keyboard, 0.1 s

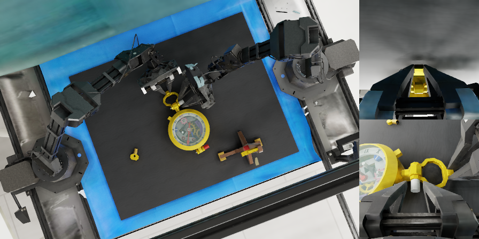R 6 1309 168, -70 48 -52, -47 23 85, 21. L -53 1333 209, 28 83 -49, 86 1 50, 13. Camera 1361, 0 100 8, 100 0 0

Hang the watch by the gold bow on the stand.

R> x1 L> x13
